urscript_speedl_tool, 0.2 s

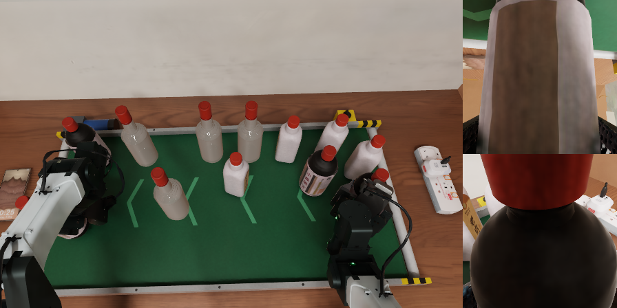R 305 692 266, 53 34 78, 83 -2 -56, 75. L -435 697 217, -72 68 -10, 15 1 -99, 75. Camera 843, -2 88 48, 100 2 0

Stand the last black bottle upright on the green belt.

speedl(in_tool([-0.030, -0.006, 0.009, 0.02, 0.05, 0.01]), a=5) # right
rq_move(163) # right
speedl(in_tool([0.025, -0.003, 0.021, 0.00, 0.00, 0.00]), a=5) # left
rq_move(164) # left
